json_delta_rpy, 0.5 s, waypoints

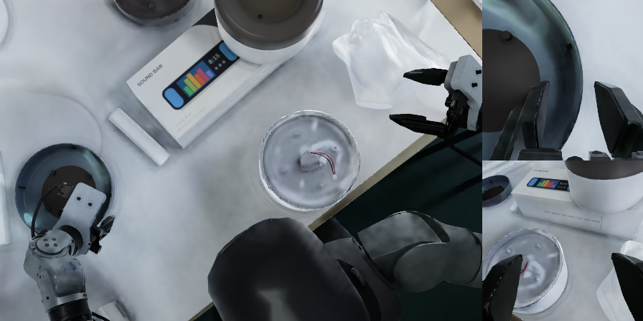R 148 -303 228, 72 54 -43, 51 -84 -19, 67. L 296 189 36, 21 -45 -87, -89 -46 2, 36. Camera 109 17 987, 13 -9 -99, -57 -82 0

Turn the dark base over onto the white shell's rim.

{"right": {"position": {"x": 0.1, "y": 0.0, "z": 0.1}, "grip": 0.81}, "left": {"position": {"x": 3.9, "y": -4.0, "z": -3.2}, "rotation": {"roll": -0.1, "pitch": -0.5, "yaw": 0.0}, "grip": 0.43}}
